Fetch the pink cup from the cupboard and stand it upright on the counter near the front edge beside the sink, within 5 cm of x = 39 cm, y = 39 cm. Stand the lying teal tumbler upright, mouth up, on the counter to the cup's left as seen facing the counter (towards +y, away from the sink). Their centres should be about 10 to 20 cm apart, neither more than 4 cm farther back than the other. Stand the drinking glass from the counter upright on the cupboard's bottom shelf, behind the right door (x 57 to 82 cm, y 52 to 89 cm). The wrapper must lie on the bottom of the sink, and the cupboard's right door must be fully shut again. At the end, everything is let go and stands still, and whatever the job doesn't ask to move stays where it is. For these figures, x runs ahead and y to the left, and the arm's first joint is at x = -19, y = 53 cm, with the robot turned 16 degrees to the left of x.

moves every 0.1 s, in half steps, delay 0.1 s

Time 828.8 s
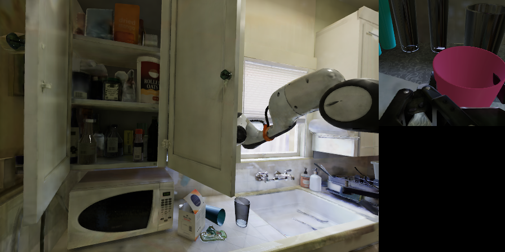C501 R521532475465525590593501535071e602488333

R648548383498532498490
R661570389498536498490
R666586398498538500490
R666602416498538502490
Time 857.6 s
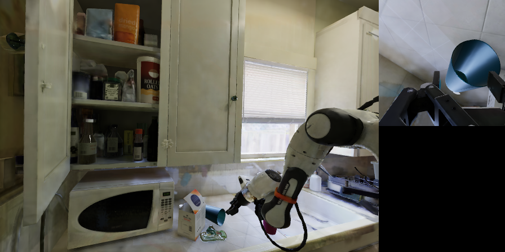C501 R559617460461573556447532421065e615501357

R506492503
R504496500
hold
hold
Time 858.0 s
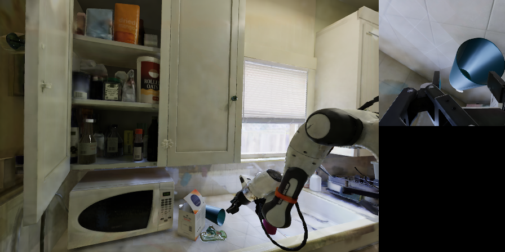C501 R560616461461572557447533422065e615501357

hold
hold
hold
hold
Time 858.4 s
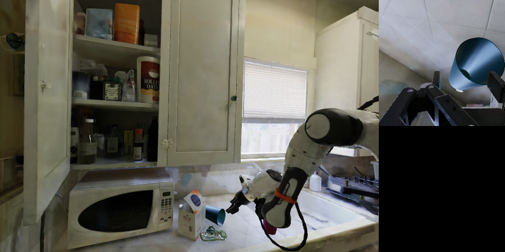C501 R560616461461572557446533422065e614501357

hold
hold
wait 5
R496506501498500500479
R491512507498500500479
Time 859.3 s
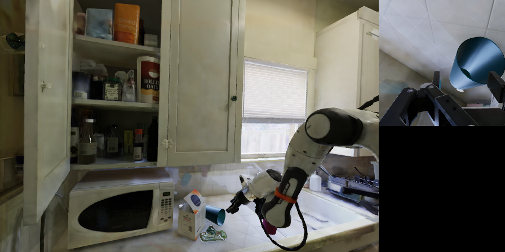C501 R560616461461572558446533422064e614501357

R483528520500502498482
R473544535500502498491
R466560546
R461570556
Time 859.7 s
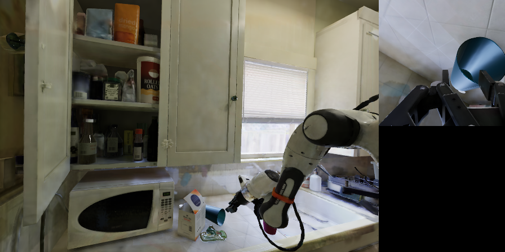C501 R559617462462572558444532423044e612502358

R469568557
R475564557
R482552550e498556546
R485542542e501548538
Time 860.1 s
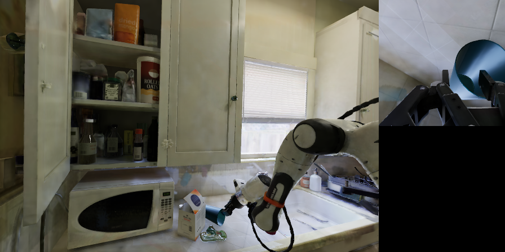C501 R555624467462572558444532423044e609508363

R486530531
R489522523
R494516519
R498514518
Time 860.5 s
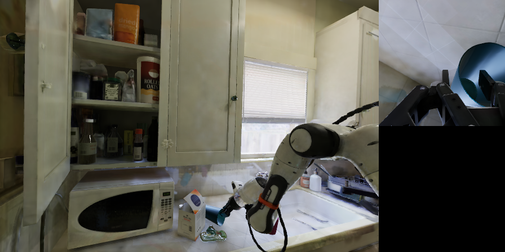C501 R553627470462572558444533424044e608511365

R498514516
R498516514
R496514514
R497512510
